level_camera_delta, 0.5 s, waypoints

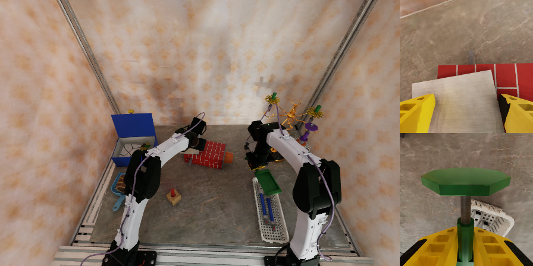R 250 694 436, 0 100 -2, 97 1 26, 14. L -40 717 610, 2 80 60, 96 15 -24, 69. Camera 823, -1 72 69, 100 1 0

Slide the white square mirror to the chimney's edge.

R500500500500500500486 L496499494497500501501
